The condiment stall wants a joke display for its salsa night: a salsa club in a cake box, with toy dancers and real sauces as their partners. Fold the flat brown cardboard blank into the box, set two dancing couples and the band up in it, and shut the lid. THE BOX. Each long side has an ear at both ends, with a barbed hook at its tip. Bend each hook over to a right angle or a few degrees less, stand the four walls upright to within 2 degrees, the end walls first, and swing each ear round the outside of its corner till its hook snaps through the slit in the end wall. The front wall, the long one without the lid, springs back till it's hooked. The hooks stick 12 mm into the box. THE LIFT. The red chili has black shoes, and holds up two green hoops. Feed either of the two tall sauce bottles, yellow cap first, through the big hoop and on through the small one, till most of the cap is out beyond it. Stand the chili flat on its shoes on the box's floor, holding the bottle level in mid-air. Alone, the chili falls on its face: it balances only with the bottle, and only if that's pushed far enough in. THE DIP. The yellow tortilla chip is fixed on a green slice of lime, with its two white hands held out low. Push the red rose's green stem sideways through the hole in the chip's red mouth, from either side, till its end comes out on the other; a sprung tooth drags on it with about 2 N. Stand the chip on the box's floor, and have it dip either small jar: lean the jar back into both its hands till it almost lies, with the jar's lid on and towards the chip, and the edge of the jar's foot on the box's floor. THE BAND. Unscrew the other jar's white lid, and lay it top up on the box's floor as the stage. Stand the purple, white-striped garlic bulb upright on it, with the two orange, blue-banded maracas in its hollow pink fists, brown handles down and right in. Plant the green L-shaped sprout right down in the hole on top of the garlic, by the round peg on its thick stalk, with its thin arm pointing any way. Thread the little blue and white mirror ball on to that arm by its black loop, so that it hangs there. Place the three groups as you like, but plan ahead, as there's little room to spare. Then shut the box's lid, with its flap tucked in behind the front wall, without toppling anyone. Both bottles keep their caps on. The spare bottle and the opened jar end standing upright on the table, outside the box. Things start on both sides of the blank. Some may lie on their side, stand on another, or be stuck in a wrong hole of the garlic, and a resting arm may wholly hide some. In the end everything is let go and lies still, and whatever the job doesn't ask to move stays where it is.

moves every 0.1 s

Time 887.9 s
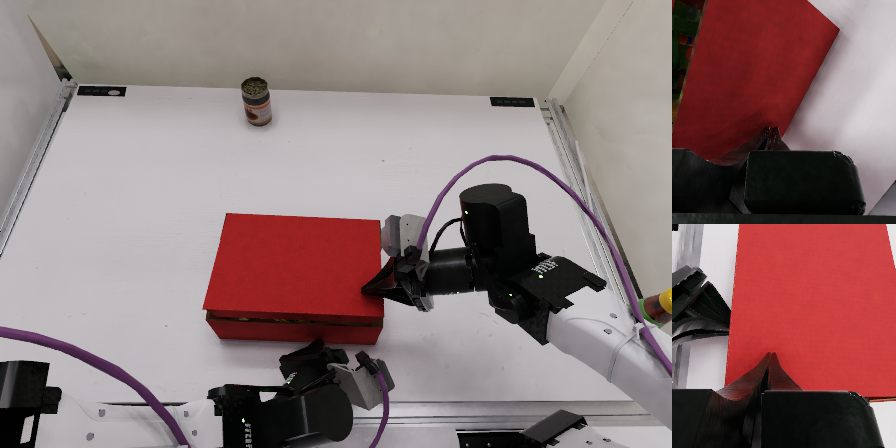C559 R514638304408540503503500600000 L503669294545552573542559431003

R502513498498501497500
R502511500
R502510500
R502512500
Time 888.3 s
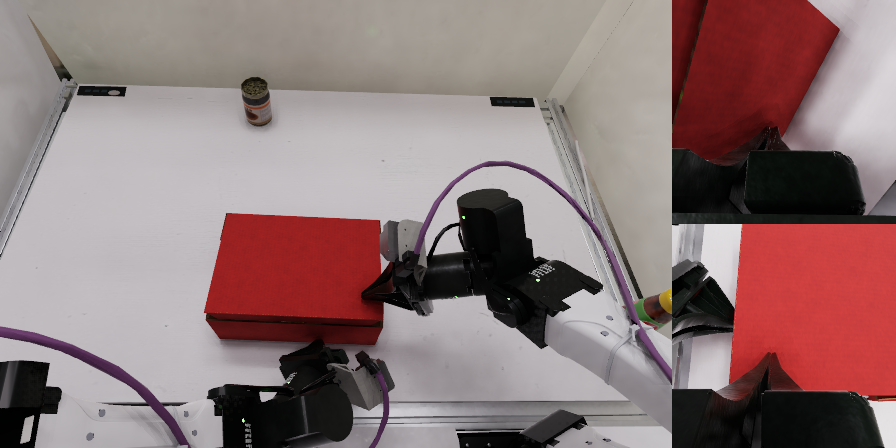C559 R514639304409540503503501600000 L503669294545552573542559431003

R502512500
R501512500499501497500
R501511501499501497500
R501510502499501497500
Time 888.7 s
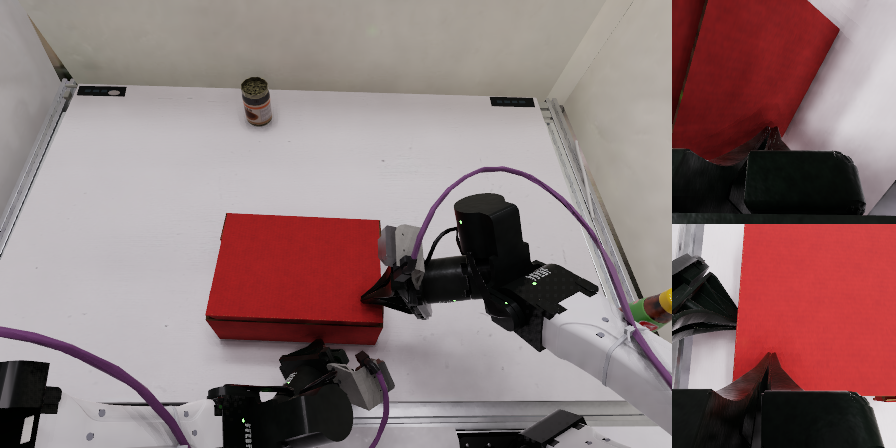C559 R514641303409541502503502600000 L503669294545552573542559431003

R502508502
R502507503
R502506502
R502506502
R502506503
R502506503
R502506502
R502507503
R502508502
R502509502
R502509503
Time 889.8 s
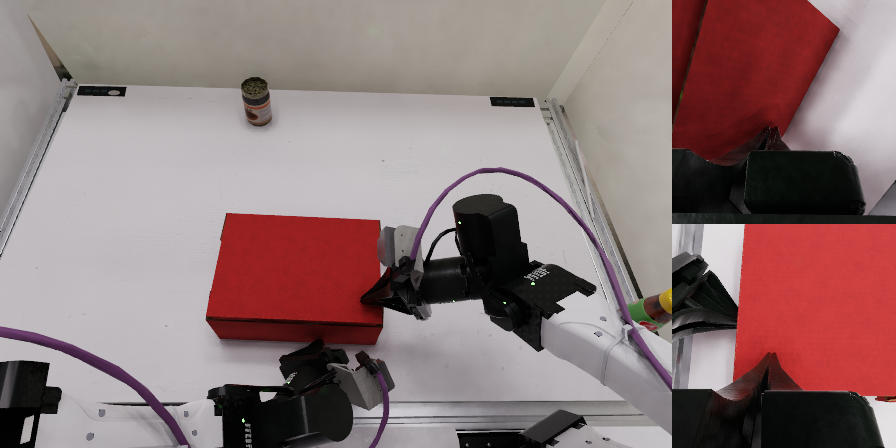C559 R514642303409541502503502600000 L503669294545552573542559431003

R502509503
R502508503
R502507503
R502506503
R502506503
R502506503
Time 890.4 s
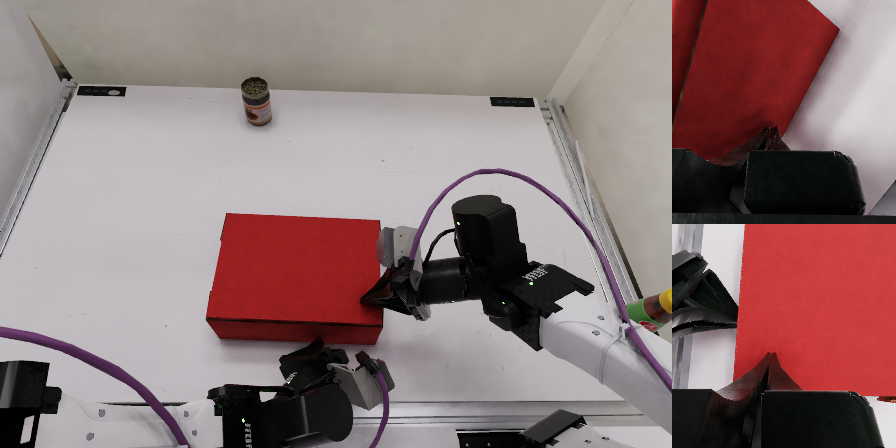C559 R514643303409542502503503600000 L503669294545552573542559431003

R502506503
R502505503
R502503502
R502503502
R502503502
R502504502
R502504502
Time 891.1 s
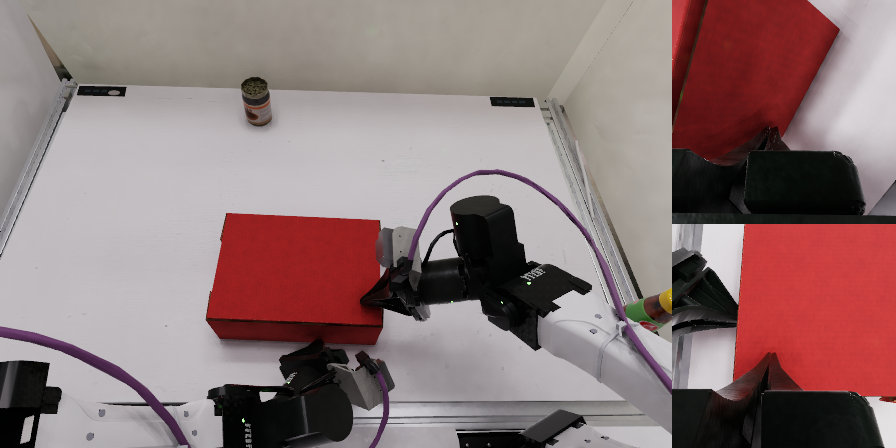C559 R514643303409542501503503600000 L503669294545552573542559431003

R502505502
R502505502
R502505502
R502505502
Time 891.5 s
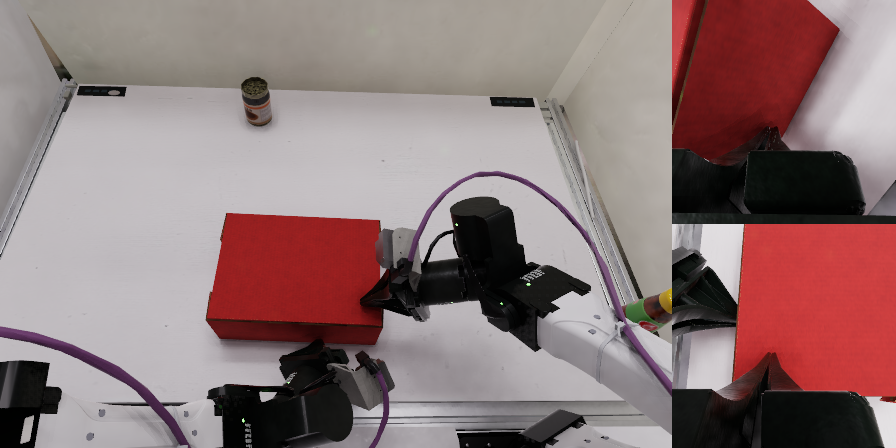C559 R514644303409542501503503600000 L503669294545552573542559431003

R502504502
R502504502
R502504502
R502504502
R502504502
R502504502
R502504502
R502504502
R502505502
R502506502
R502506502
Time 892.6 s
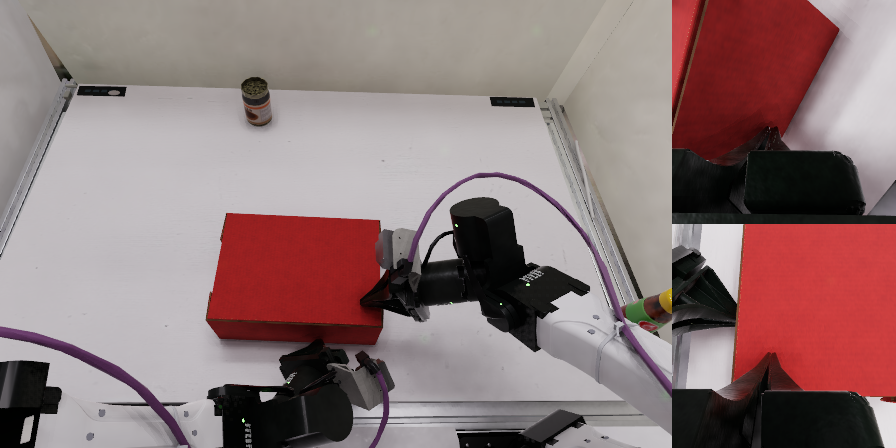C559 R514644303409542502503503600000 L503669294545552573542559431003

R502507502
R502506502
R502506502
R502506502
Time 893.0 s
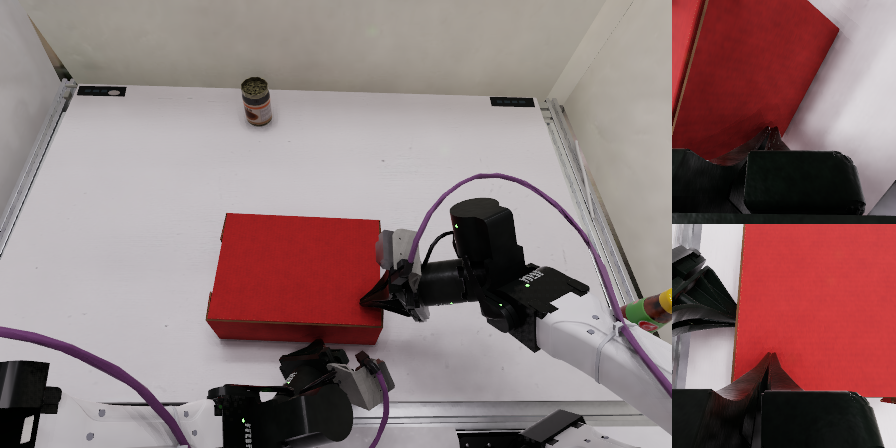C559 R514644303409541501503502600000 L503669294545552573542559431003

R502506502
R502506502
R502506502
R502506502
R502506502
R502506502
R502506501
R502506502
R502507502
R502508501
R502509502
R503509502
R503509502
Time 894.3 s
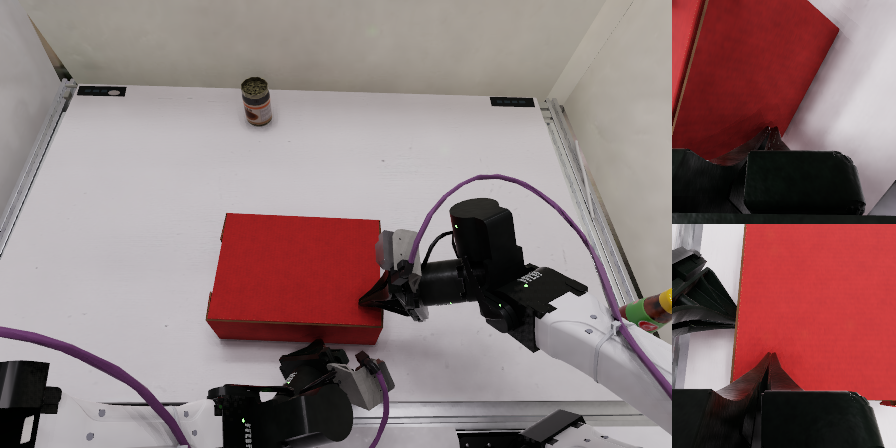C559 R513644303409540501502502600000 L503669294545552573542559431003

R503509501500502498500
R503509501499502498500
R504509501499502498500
R504509502499502497500
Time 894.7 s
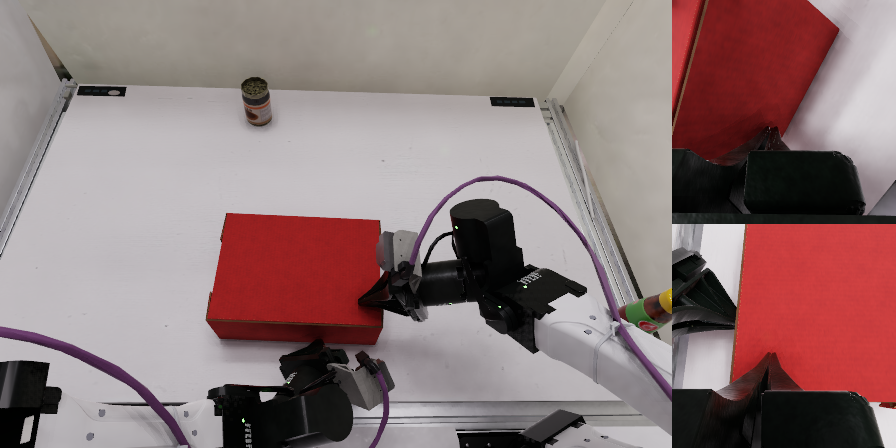C559 R513644303408540501501501600000 L503669294545552573542559431003

R504509501499502497500
R504509501499502497500
R504509501499503497500
R504509501499503497500
R504510501498503497500
R504511501498503496500
R504512501498503496500
R504513501498503496500
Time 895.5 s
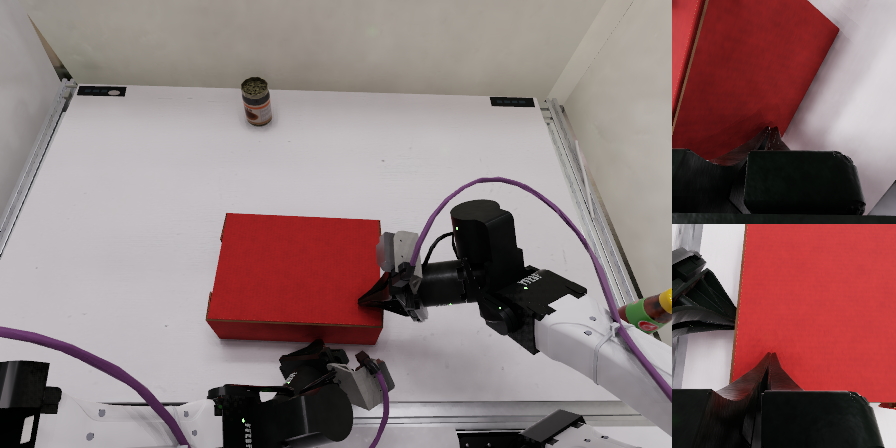C559 R513644303408539501501500600000 L503669294545552573542559431003

R504513501498503496500
R505513501498503496500
R505513501498503496500
R505513501497503496500
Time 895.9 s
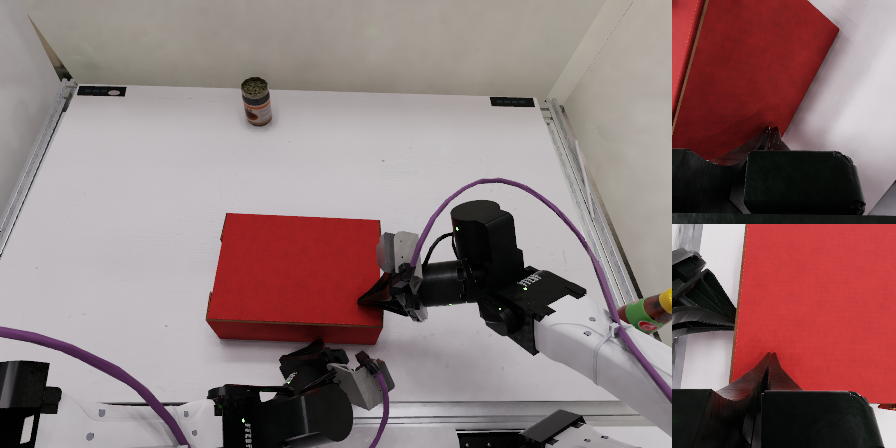C559 R513644303408539501501499600000 L503669294545552573542559431003

R505513501497503496500
R505512501497503496500
R505513501497503496500
R505513501497503496500
R505513501497503496500
R505513501497503496500
R506507502497503496500
R508501502497503496500
R508495502497503496500
R509489502498503496500
R510483501498503496500
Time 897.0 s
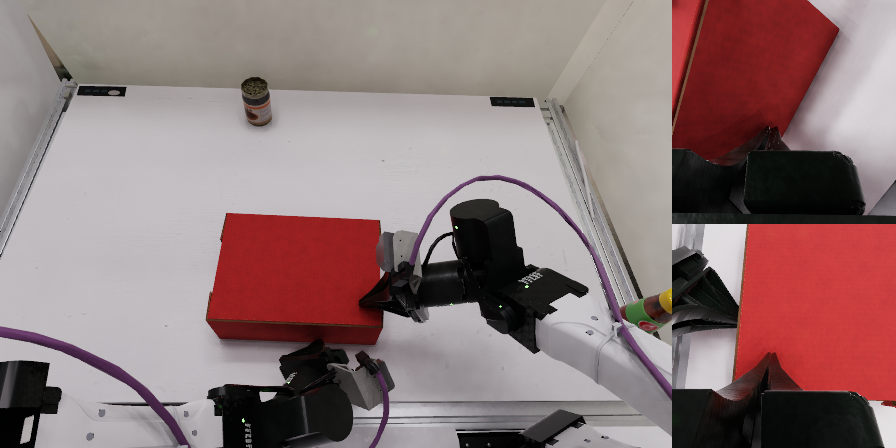C559 R514644302409541501502502600000 L503669294545552573542559431003

R510477503500503498500
R522476504
R531474507504501501500
R540474507506500502500 L500498495
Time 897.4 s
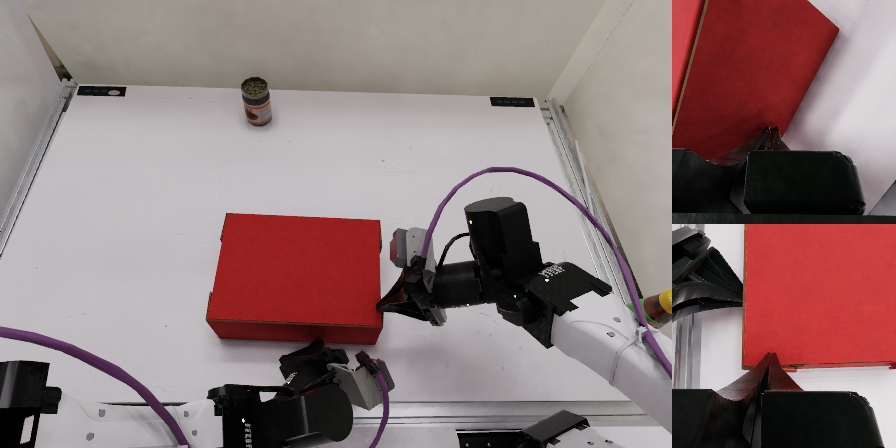C559 R522644302412547502508509599000 L503669294545552573542559431003

R538473504508498504500 L500496491
R525472501509495506500 L500495491
R519470501511493507500 L499494490
R514469503512493508500 L501493488
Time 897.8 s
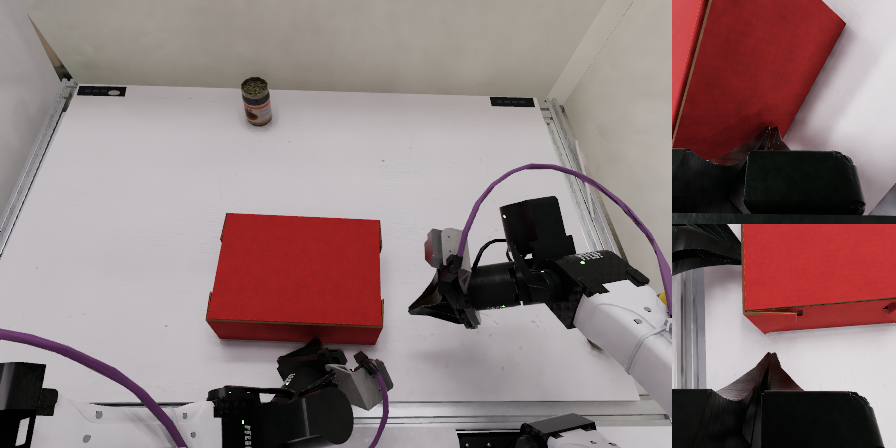C559 R533644301413550502509512599000 L502668294543551574543561433003

R514469507512495508500 L503494487
R512472507511496508500 L504495486498503499500
R508472507511496508500 L504496487498503499500
R506472509511496508500 L504497486497503499500
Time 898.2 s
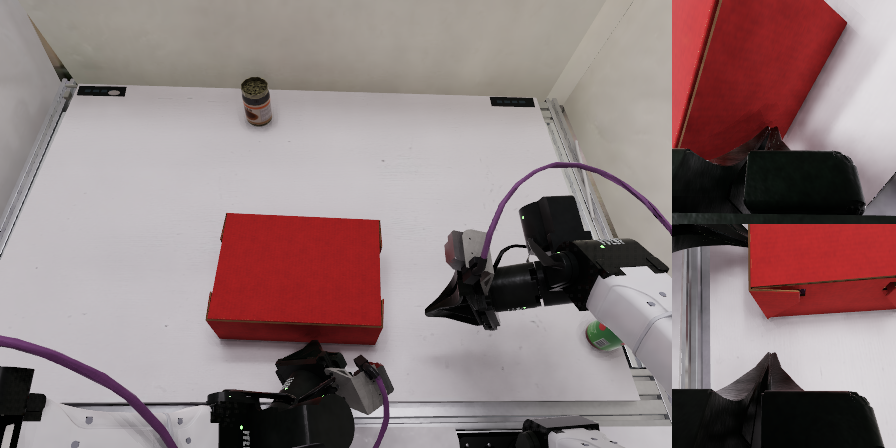C559 R538644300413549501508512599000 L502667293542550575543562434003

R504472510511497508500 L505496485497503498500
R504473512511498508500 L505496485497503498500
R504473512511498507500 L505496485497503498500
R504473513511499507500 L505497485497502499500
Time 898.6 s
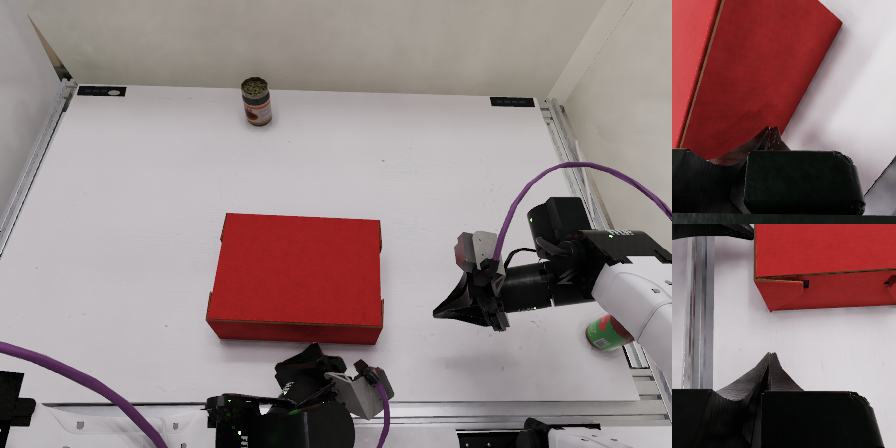C559 R540643299413549499505512599000 L502666291543550575543562434003

R502474514512499507500 L504498487497502499500
R500475514511500507500 L504498488497502499500
R497476515511500507500 L503500490497503499500
R497476516511500507500 L504500490497503499500
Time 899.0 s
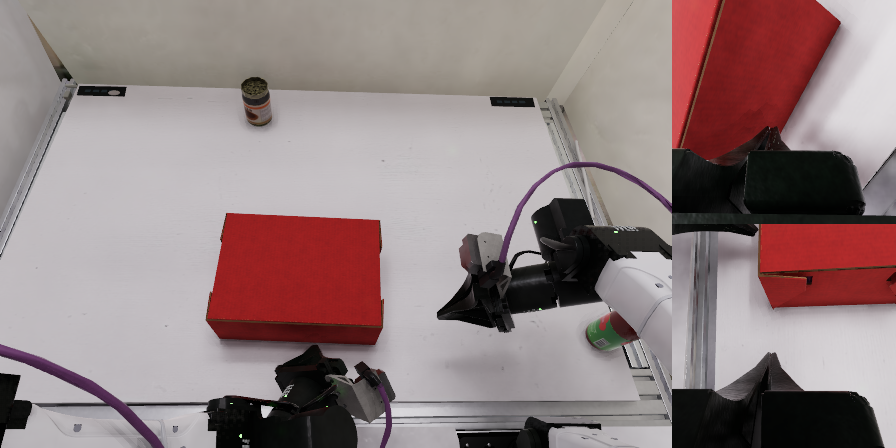C559 R542643298413549498504511599000 L502665290542551575543562434003

R497476517511501507500 L505500490497503498500
R497476517511501507500 L504500490497503498500
R497475518511501507500 L504500490497503498500
R497475518511501507500 L504500490498503498500
R497475518511501507500 L504500490498503499500
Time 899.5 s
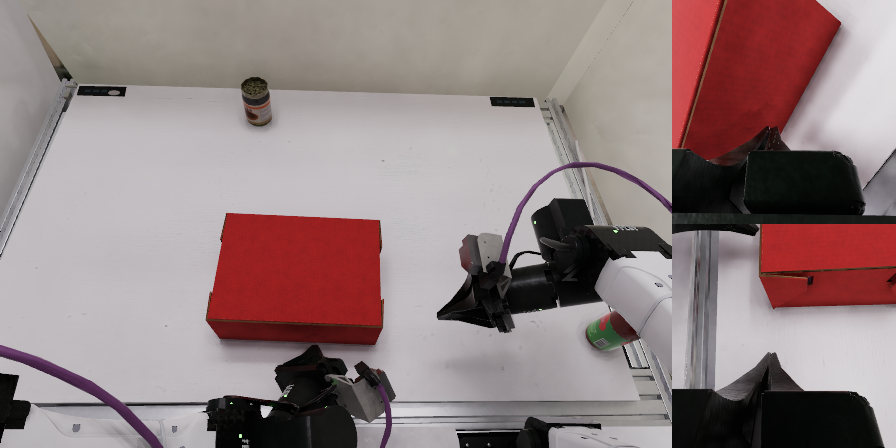C559 R542643298413549498504511599000 L502665290542550575543562434003

R497476518511501507500 L504500490497503499500
R497476518511501507500 L505501490497503499500
R497478516510501507500 L505501490497503499500
R496482512508501506500 L505500490497503498500
